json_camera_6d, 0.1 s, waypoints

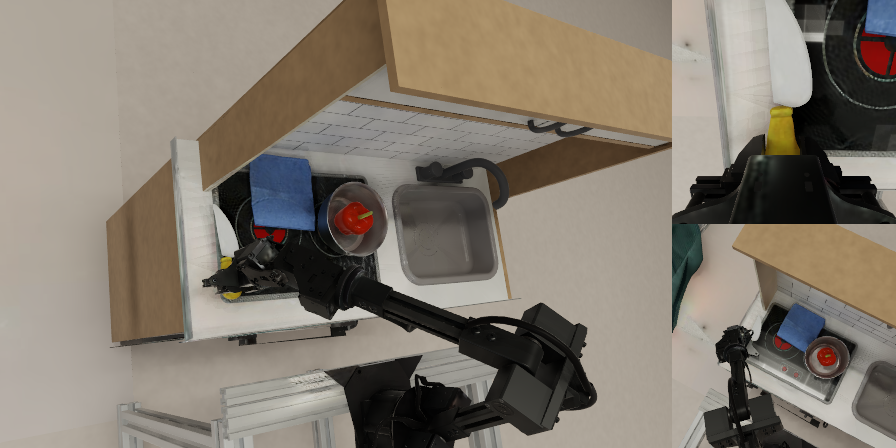R -135 77 710, -54 21 81, 83 -2 56, 27. Camera 700, 56 -21 -80
{"arm": {"position": [-0.135, 0.077, 0.710], "rotation": [-0.136, -0.978, 0.160, 0.829, -0.024, 0.558], "gripper": 0.027}}

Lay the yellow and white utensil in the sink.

{"arm": {"position": [-0.135, 0.075, 0.708], "rotation": [-0.128, -0.979, 0.157, 0.828, -0.018, 0.561], "gripper": 0.020}}
